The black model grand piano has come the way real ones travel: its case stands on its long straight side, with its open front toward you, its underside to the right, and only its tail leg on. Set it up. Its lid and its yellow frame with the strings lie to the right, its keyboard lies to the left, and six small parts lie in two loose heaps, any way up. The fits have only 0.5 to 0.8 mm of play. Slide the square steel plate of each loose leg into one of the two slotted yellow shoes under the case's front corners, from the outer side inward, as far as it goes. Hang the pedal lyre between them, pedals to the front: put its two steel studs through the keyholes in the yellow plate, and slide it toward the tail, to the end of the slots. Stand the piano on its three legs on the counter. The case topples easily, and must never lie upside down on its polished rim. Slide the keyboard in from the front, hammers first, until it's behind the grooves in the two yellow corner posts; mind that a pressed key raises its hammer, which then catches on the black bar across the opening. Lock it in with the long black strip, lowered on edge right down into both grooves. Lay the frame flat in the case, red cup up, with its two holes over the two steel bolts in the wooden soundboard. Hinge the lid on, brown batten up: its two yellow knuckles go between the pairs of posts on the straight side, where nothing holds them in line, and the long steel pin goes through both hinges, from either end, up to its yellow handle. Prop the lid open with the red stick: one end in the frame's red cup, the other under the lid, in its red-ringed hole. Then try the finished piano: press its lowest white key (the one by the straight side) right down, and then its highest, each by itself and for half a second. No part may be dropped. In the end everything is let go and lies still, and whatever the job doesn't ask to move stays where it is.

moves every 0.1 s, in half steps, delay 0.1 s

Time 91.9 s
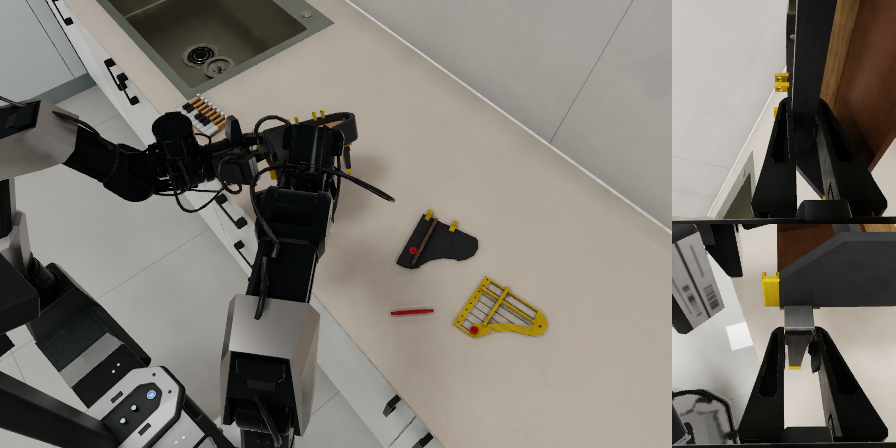C559 R486653359475570567593500536014 L485653387589507546517587453014

R493508508 L504496492
R493506508 L502496493
R493506508 L502494493
R493506508 L502494493
R493506508 L502494493
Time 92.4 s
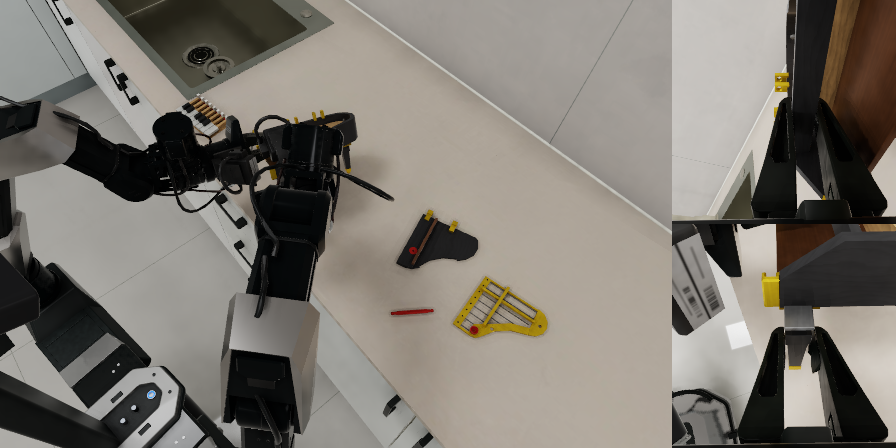C559 R486653359475571566594500535014 L485653387589507546517587453014

R493504508 L502494493
R493504508 L502494493
R495504506 L502494493
R494504505 L504496492
R494504505 L504496492
R494504505 L504494492
R494504505 L502496493
R494504505 L504496492
R495504506 L504496492
R495502506 L504496492
R495502506 L504496492
R494504505 L504496492
R497502502 L502496493
R497500500 L502496493
R499498496 L502496493
R501494492 L502496493
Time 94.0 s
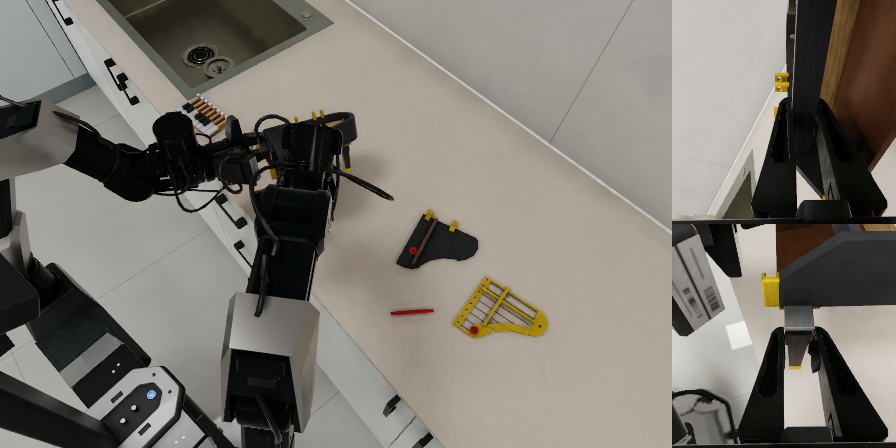C559 R486653359475571566594500535014 L485653387589507546517587454014

R504496495500498503490 L502498493
R506502498
R507508502500498503490
R508510507
R508506507
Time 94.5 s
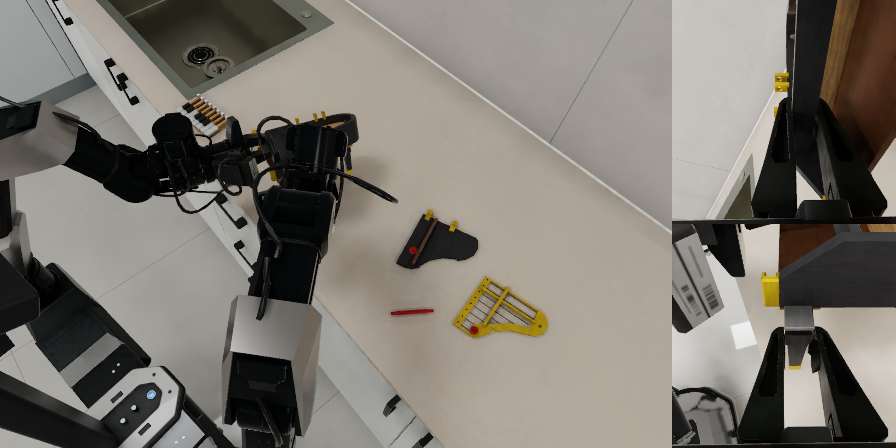C559 R486653358472570566593502537014 L485652386589506545517587453014

R506506505
R506506505
R506506505
R506506505
R505504504
R502504503
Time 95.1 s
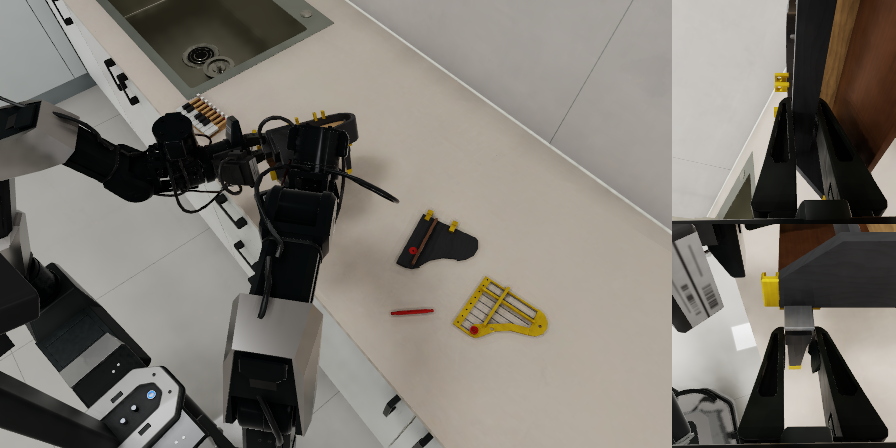C559 R486653359472570566593502537014 L485653387589507545517587453014

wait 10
R505500496
R508498491499502498490
R508498491
R509500488
R507502487 L498500504
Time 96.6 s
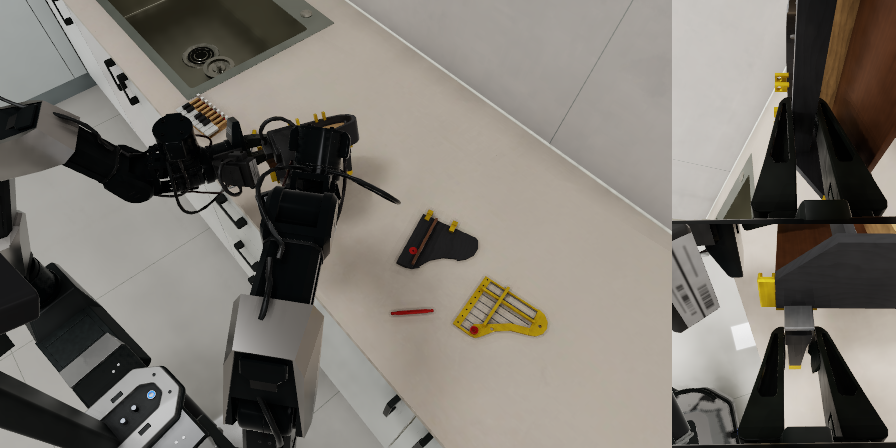C559 R487653358472570566593502537014 L486653386589507544517587453014

R507502489 L498498507
R505502491 L496500508
R502502493 L497500510
R502502493 L497500510
R502502493 L497500510
R502502493 L496500508
R502502493 L498502507
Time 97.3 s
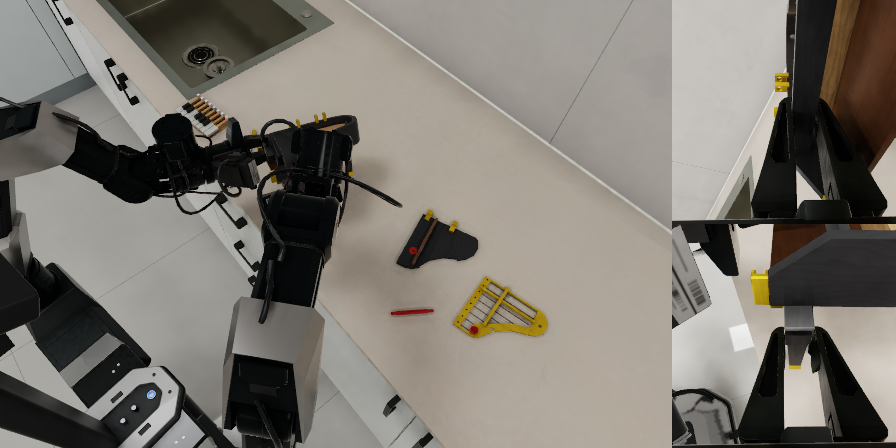C559 R488653358473570566593501537014 L486651385590506543517587453014

R501498494 L499506508
R499494496 L499516508
R499494498 L501518507
L501514504
L500508503
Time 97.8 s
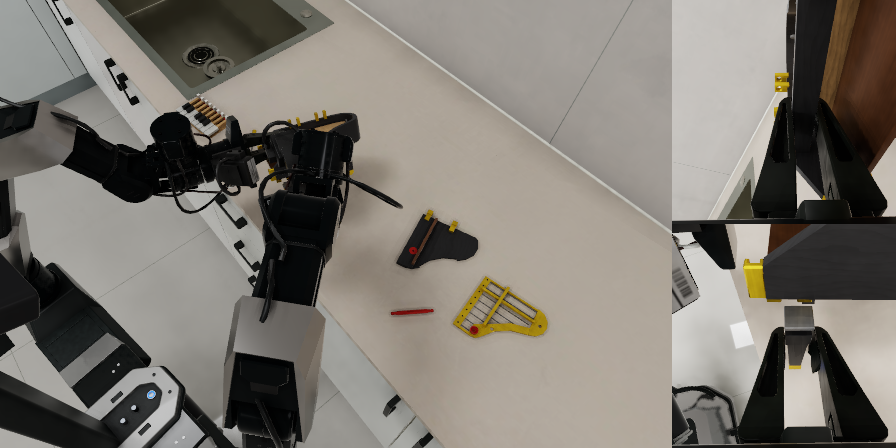C559 R488654357473571565593502536014 L486652385590506543517587453014

L500504503
L498502501
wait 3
R496498501499502498490
R490494503
R490494503
R492496503
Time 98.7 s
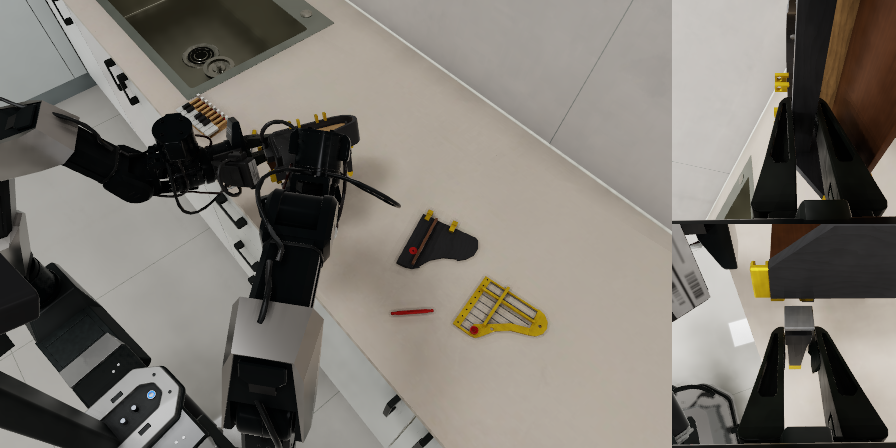C559 R487653357474571566593501536014 L486652385590506544517587453014

hold
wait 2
R498504504
R498506504
R499508506
R498506507
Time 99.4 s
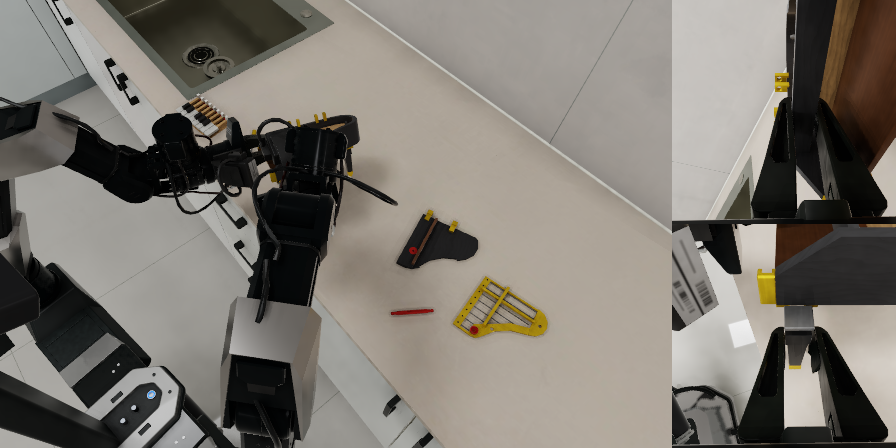C559 R487653357474571566593501536014 L486652386590506544517587453014

R496504508
R496502508
R497504510
R496504511
R496504511
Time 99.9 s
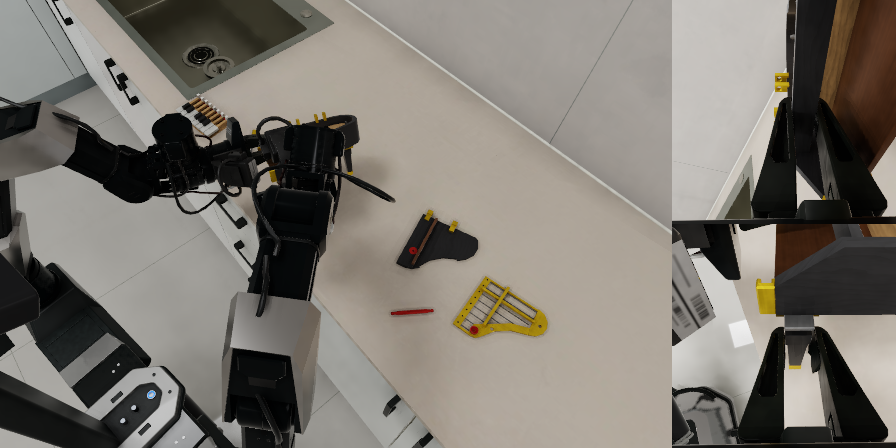C559 R486654359474571565593501536014 L486652386590506544517587453014

R498504507
R498502504
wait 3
R498502504
R499504506
R497506510
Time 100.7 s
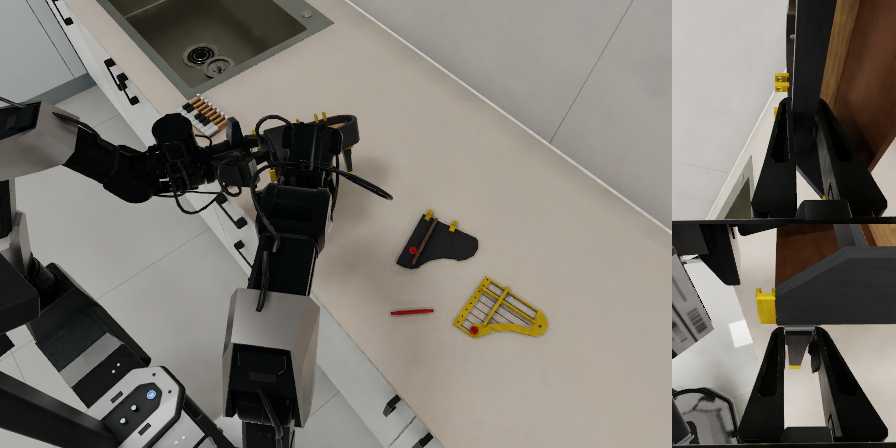C559 R486655360474571565593501536014 L486652386590506544517587453014

R496506511
R496506511
R496504508
R498504507
R498504504
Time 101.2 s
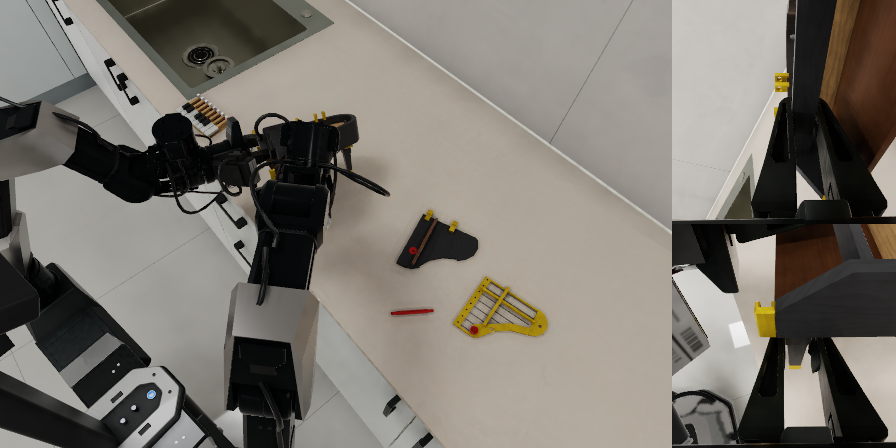C559 R485656362475571565594501535014 L485652386589506545517587453014

R498504501
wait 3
R498500501502500499514
R498500501500500500513
R500500500500500500511
hold
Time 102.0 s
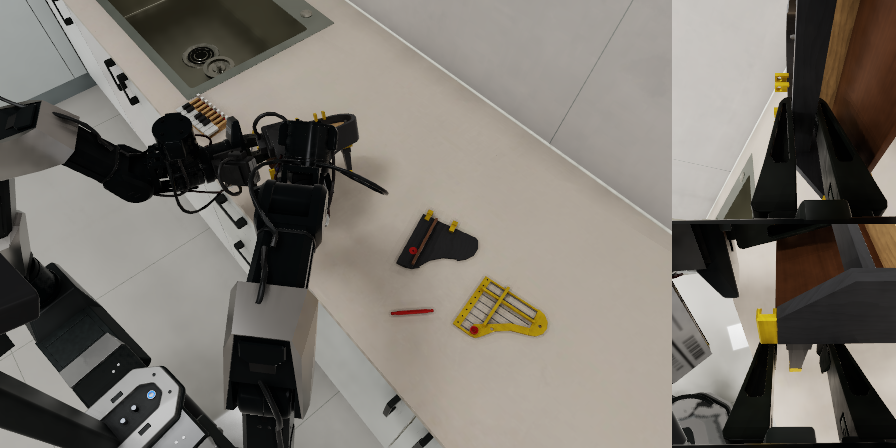C559 R485656363475571566593501536026 L485652386589506544517587453014

hold
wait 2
R506484488
R510470474
R514462469
R515456471
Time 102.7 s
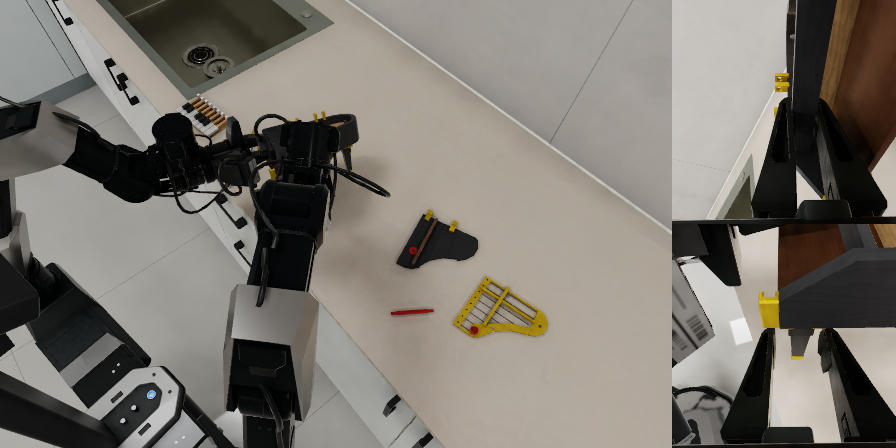C559 R486654359475572565594501535026 L485652386589506544517587453014

R509472483
R505488494
R502496499
hold
hold
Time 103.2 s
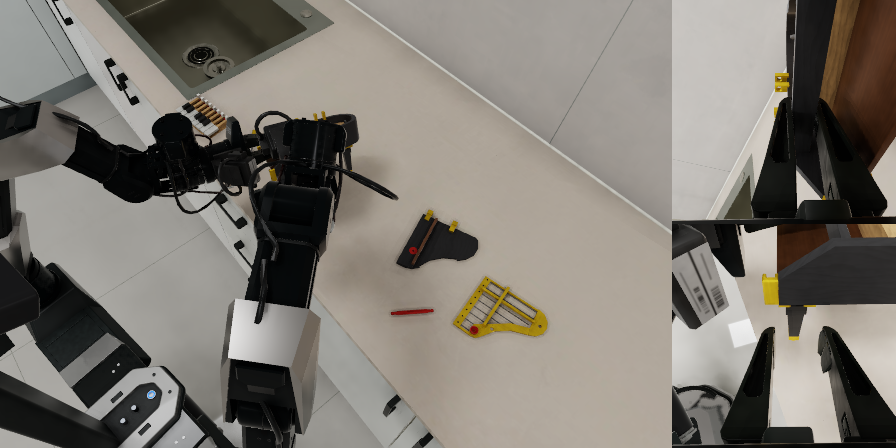C559 R487650357475571566594501535026 L485652386589506544517587453014

R503498500501504504535
R505498504502508509535
R512496506506516518522
R515496506507520525505
R518496501506522528500
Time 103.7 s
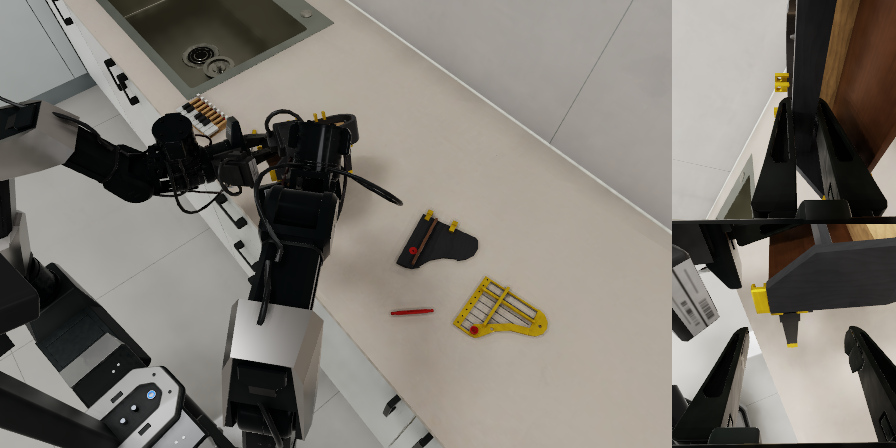C559 R488649359473566570596511527061 L485652386589506544517587453014

R518494501508522529500
R518494497508522529500
R516494495506522531500
R515496491506520531500
R515496491508518529500
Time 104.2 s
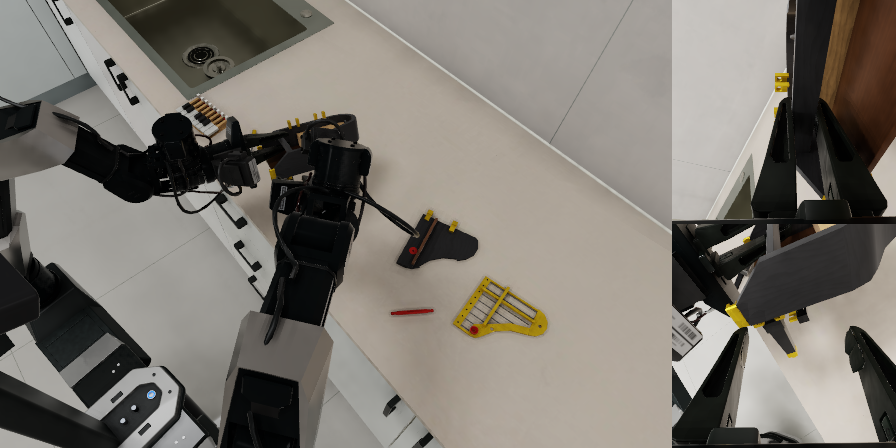C559 R492648359471554579593536510061 L485652386589506544517587453014

R515498486506516531500
R514498482506516531500
R513500480506516531500
R511502481504514532500
R511504481504512532500
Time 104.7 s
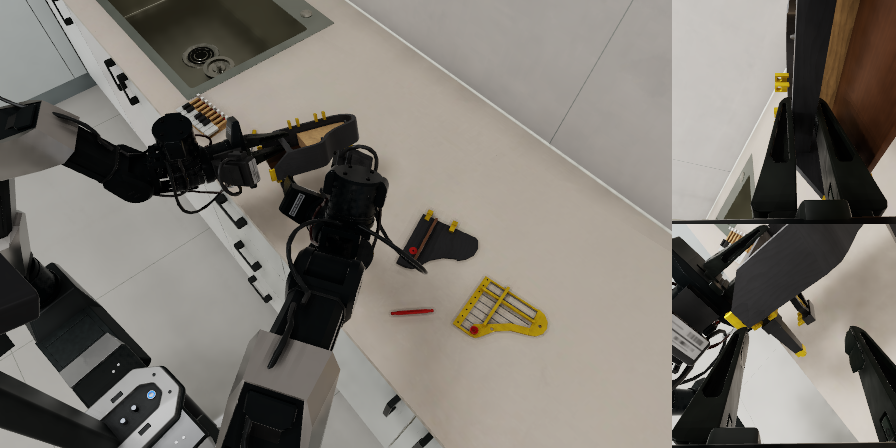C559 R495647356468541586580561501061 L485652386589506544517587453014

R513504480506512534500
R511506479506512534500
R510508480506512534500
R508510481506510534500 L502498493506504501490
R508510481504508535500 L505496484510506503490
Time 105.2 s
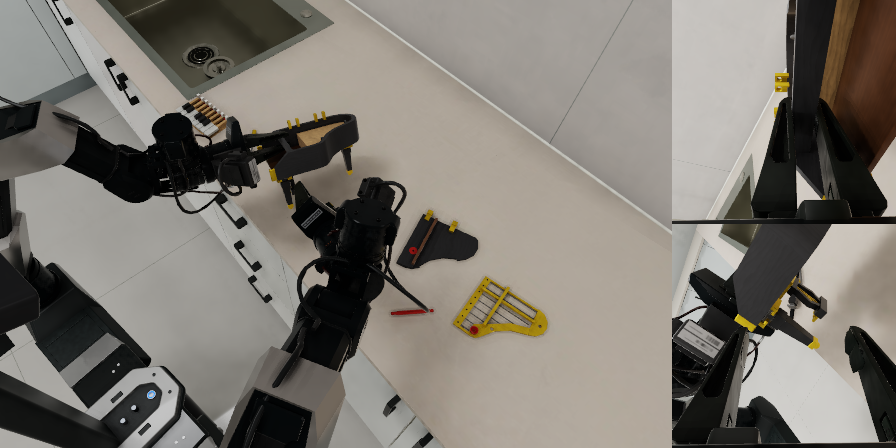C559 R497648352467526591557582498061 L486652386590506544517587454014

R508512478504508535500 L508496468516510505490
R508512478504508535500 L513496455525514509490
R505514474504504535500 L514496446529518508490
R502514470504504535500 L513494445530518510490
R501512469502502532500 L511496446529516508490
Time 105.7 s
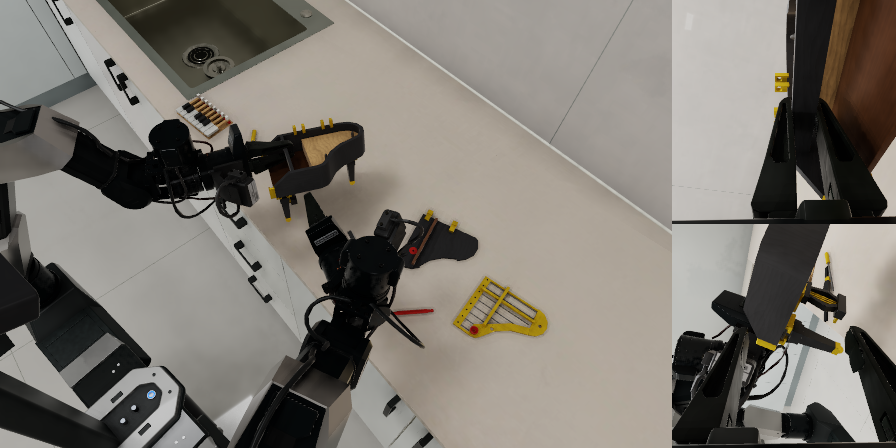C559 R499649347465511593528596499061 L488650377594503535507596473014

R498510468501500527500 L509496450525514506490
R499506476502500522500 L506496462519512505490
R497506477501500517500 L504500469515510503490
R497506480501500514500 L503500475514508502490
R497504482500500513500 L503502475512508503490
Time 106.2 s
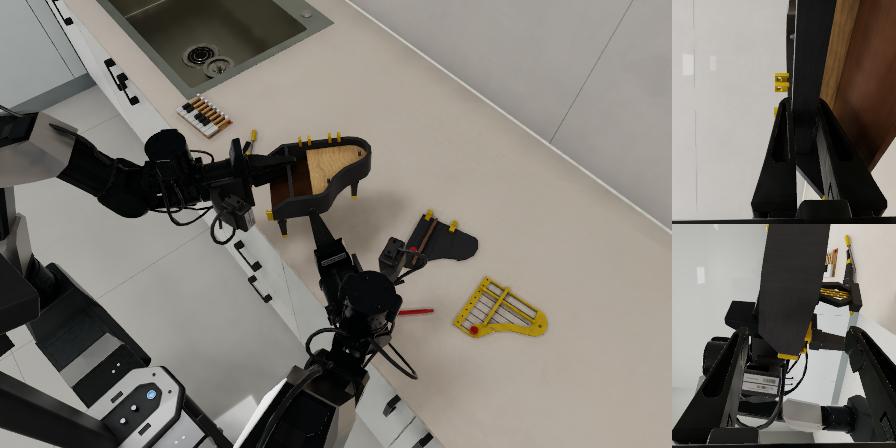C559 R498650341464503593510600500061 L490648368597501526502599490014

R496504485500500510500 L503504478511506504490
R497502487500500510500 L501504482510504503490
R500502490501500507500 L502504486507504502490
R500502490501498507500 L502502486507504502490
R497502487499498508500 L502502486510504503490
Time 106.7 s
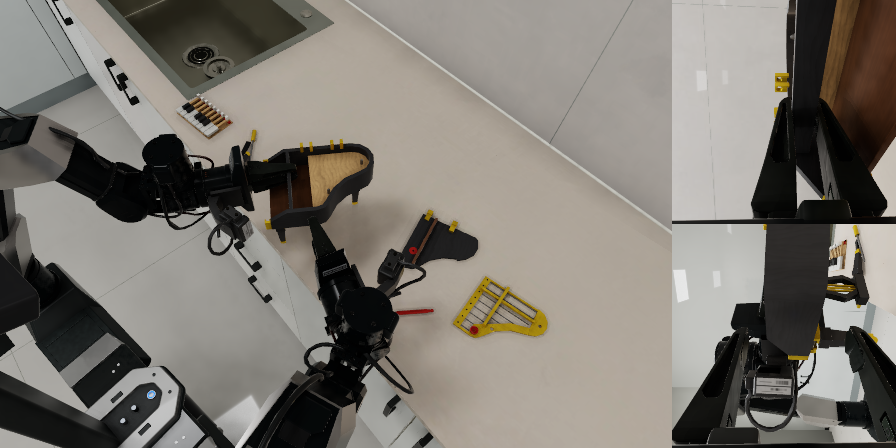C559 R497650338463500593503600502061 L490648365597500523500600497014

R498504491498500507500 L502502486506504501490
R499502496 L501502492
L500504497
L500506497
L500506497
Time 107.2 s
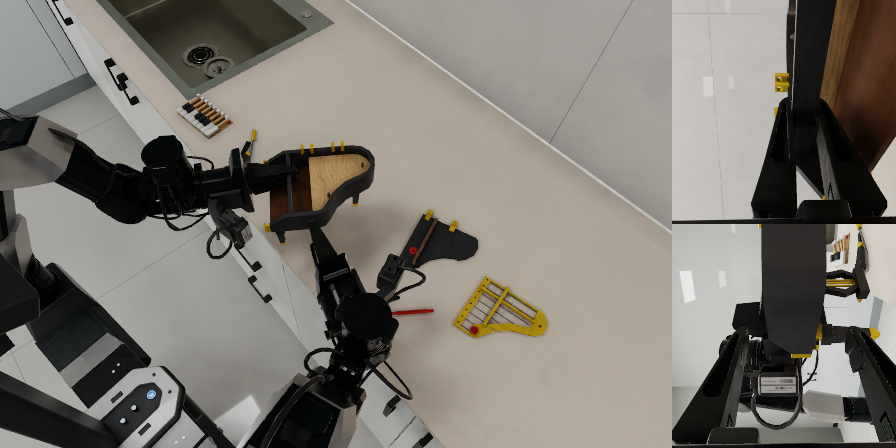C559 R497651337462499593500600500061 L490648363598500521500600499014

L500506497
L500504497
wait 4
R496502505
R494504512
R490504520
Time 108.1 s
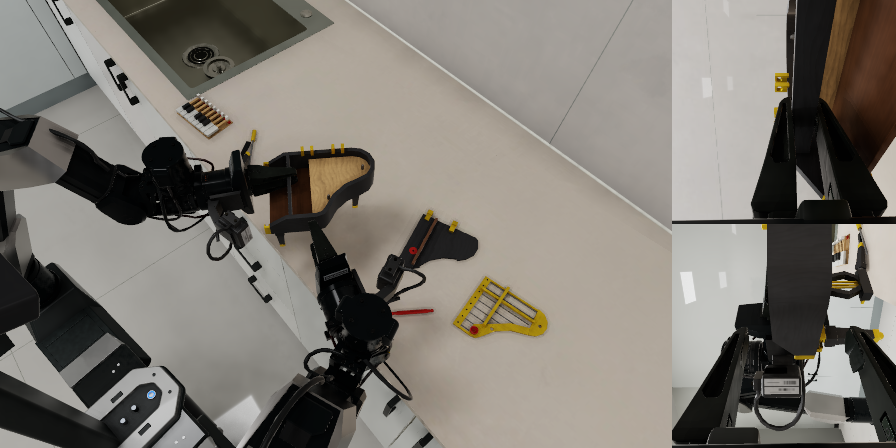C559 R497651337463499593500600501061 L490648363598500521500600499014

R488506524
R488504524
R490502520
R491500517
R493500518
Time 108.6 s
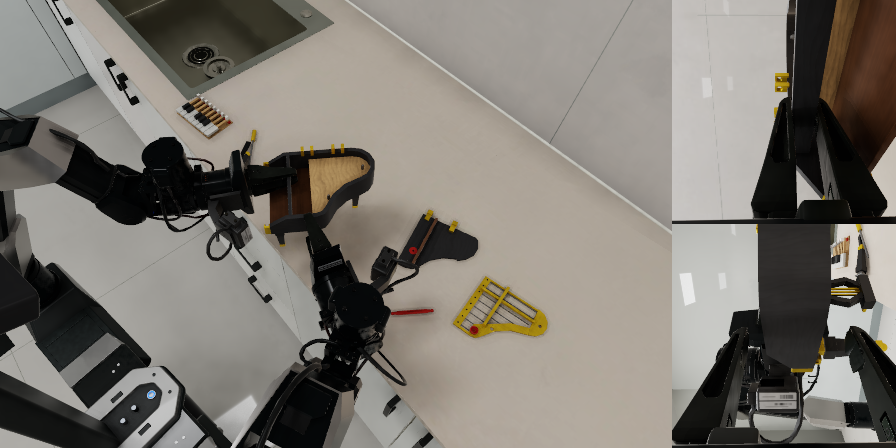C559 R495652342463500593499600500061 L490648363598500521500600499014

R494500515
R495502514
R494502512
R495500509
R496500505
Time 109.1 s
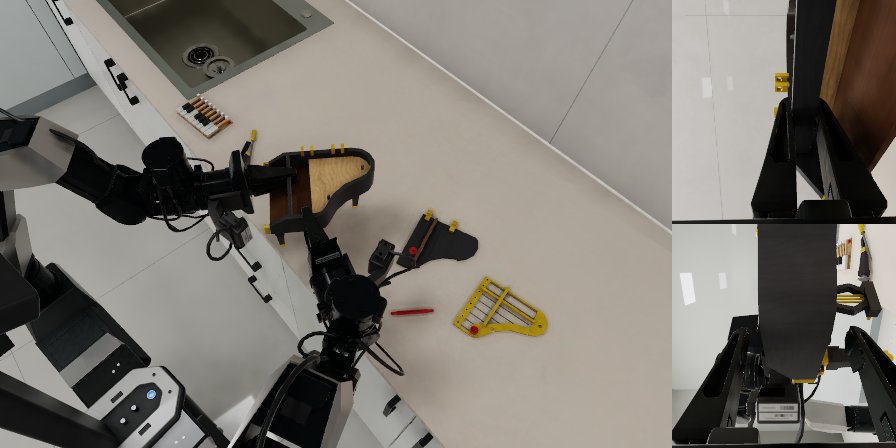C559 R494651344463499593500600501061 L490648363598500521500600499014

R498500504500500500460
R498500504500500500460
R498500504500500500460
R498502504500500500461
R498502501500500500461
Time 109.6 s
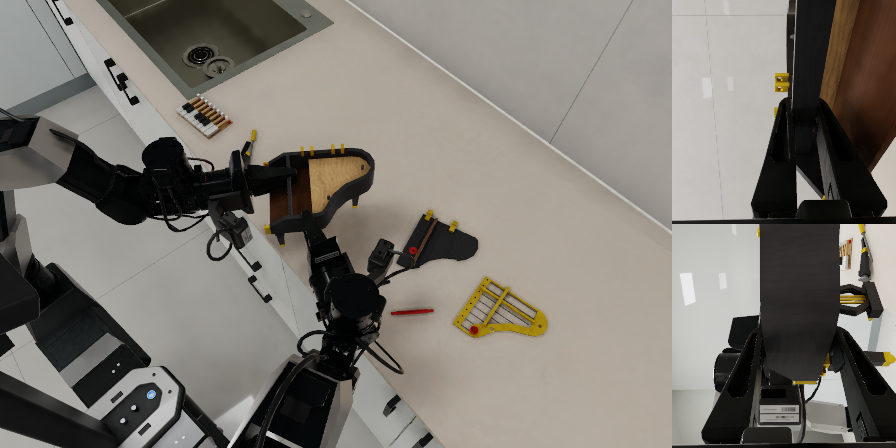C559 R494651344463499593500600501040 L490648363598500521500600500014

R498500501500500500461
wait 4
L502498499500500500514
L502498499500500500513
L502498499500502500510
hold
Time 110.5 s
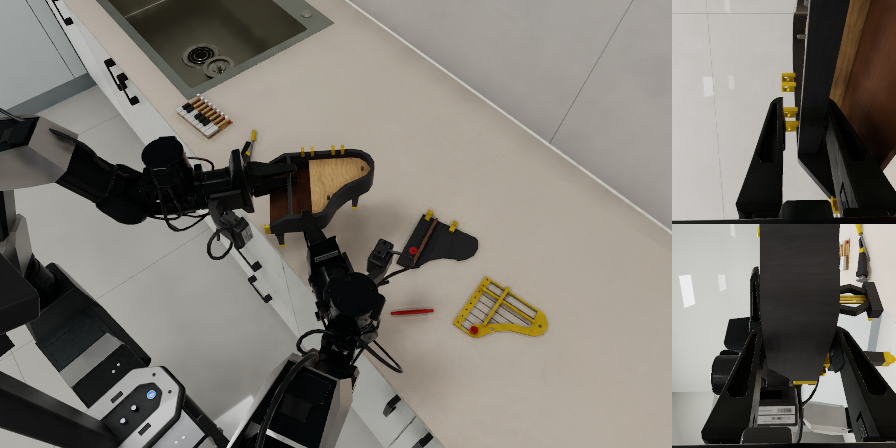C559 R494652344463500593499600500040 L490648363598500521500600500026

hold
hold
L490502500
L480502497
L459502493
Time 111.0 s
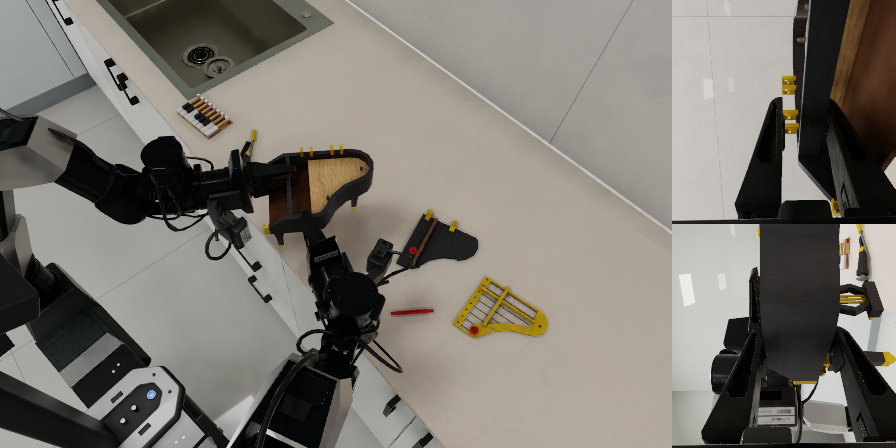C559 R493652344462500592499600500040 L489648363598500520500600500026

R506500501 L448504492
R508500501 L455502494
R506500501 L463506498
R499494498 L469520499501496507500
R496490498 L472528499500496510500
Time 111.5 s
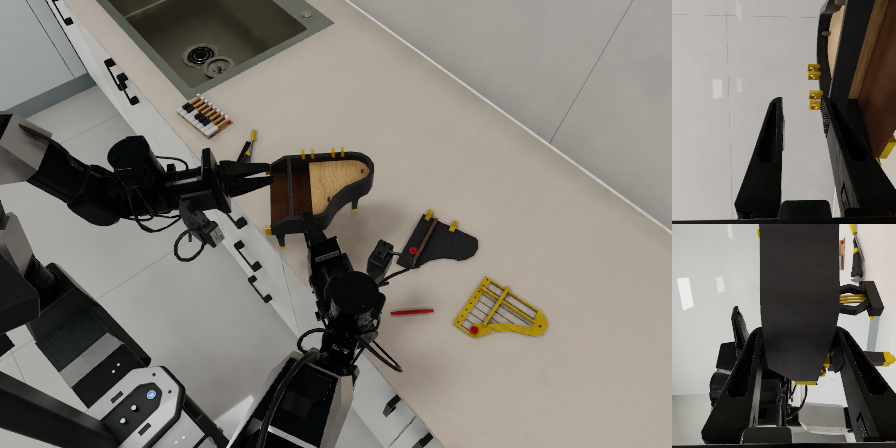C559 R494653345464501593498600498040 L480644360598496520504600500026

R496492498 L477524500501498507500
R497494500 L481520502499498506500
R499496498 L484524502501498507500
L484524502501498507500
L484522502501498507500
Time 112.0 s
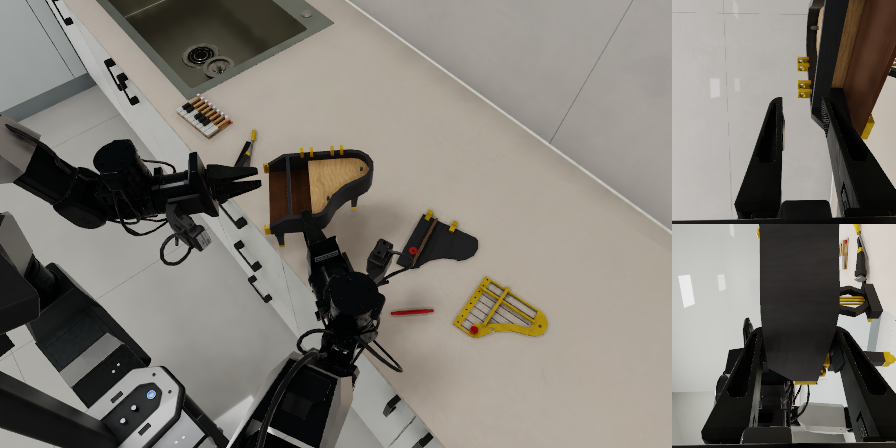C559 R494653345463500593499600499040 L476645359598496519504600500026

L484522502501498507500
L490522503501498507500
L494522505501498507500
L498522504501496507500
L499522506501496507500
